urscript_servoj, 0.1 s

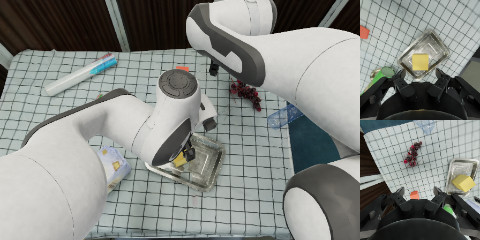R joints -2 31 15 -88 -9 118 78, 683 -126 204, -1 0 -100, -95 31 1, 85. L joints -13 4 -18 -135 2 139 -13, 433 -9 153, -1 0 -100, -90 -44 1, 85. Camera 208 -14 846, 39 1 -92, 1 -100 0
servoj([-0.0346, 0.5411, 0.2657, -1.5386, -0.1484, 2.0533, 1.3650]) # right
rq_move(0) # right
servoj([-0.2226, 0.0774, -0.3171, -2.3629, 0.0324, 2.4345, -0.2287]) # left
rq_move(0) # left

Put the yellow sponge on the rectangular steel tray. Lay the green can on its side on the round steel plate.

servoj([-0.2229, 0.0808, -0.3172, -2.3579, 0.0345, 2.4327, -0.2325]) # left
